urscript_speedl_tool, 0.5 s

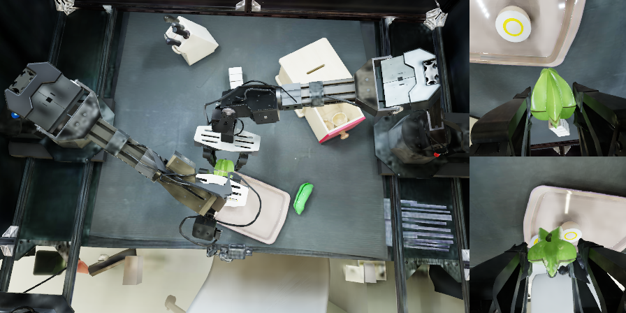R -25 809 190, -5 94 -33, 98 -1 -18, 47. L -32 816 157, 8 94 33, -98 1 21, 43. Camera 912, 0 97 25, 100 0 0

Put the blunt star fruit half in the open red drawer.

speedl(in_tool([0.043, 0.081, -0.044, -0.02, 0.11, -0.16]), a=5) # right
rq_move(241) # right
speedl(in_tool([0.018, -0.036, -0.007, 0.03, 0.00, 0.09]), a=5) # left
rq_move(255) # left
